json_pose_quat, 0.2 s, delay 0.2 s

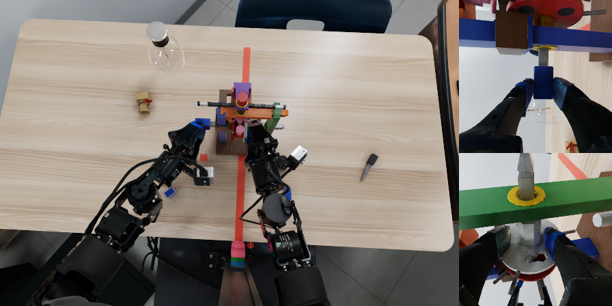R 348 -22 128, 94 27 -19, -20 2 -98, 36. L 341 92 128, 84 -50 -20, -23 1 -97, 20. Camera 143 19 762, 22 1 -98, 6 -100 0
{"right": {"position": [0.348, -0.022, 0.128], "rotation": [0.520, -0.599, 0.487, -0.365], "gripper": 0.036}, "left": {"position": [0.341, 0.092, 0.128], "rotation": [0.282, -0.420, 0.652, -0.565], "gripper": 0.020}}

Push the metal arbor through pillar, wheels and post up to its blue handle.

{"right": {"position": [0.348, -0.020, 0.127], "rotation": [0.519, -0.604, 0.487, -0.359]}, "left": {"position": [0.341, 0.074, 0.128], "rotation": [0.279, -0.419, 0.652, -0.567], "gripper": 0.000}}
